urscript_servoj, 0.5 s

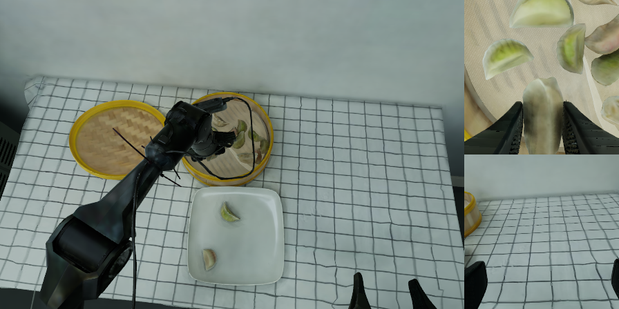R joints -1 -1 4 -1 17 4, 180 -288 155, 96 1 -26, 0 -100 -6, 99. L joints -24 129 -113 -2 67 -43, 450 85 84, 14 -6 -99, 31 -94 11, 28. Camera 169 0 773, 38 4 -93, 9 -100 -1
servoj([-0.0255, -0.0137, 0.0620, -0.0173, 0.2898, 0.0775]) # right
rq_move(0) # right
servoj([-0.4210, 2.2472, -1.9672, -0.0414, 1.1678, -0.7450]) # left
rq_move(183) # left

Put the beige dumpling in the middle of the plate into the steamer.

servoj([-0.4165, 2.2932, -1.9637, -0.0398, 1.1192, -0.7631]) # left
rq_move(195) # left
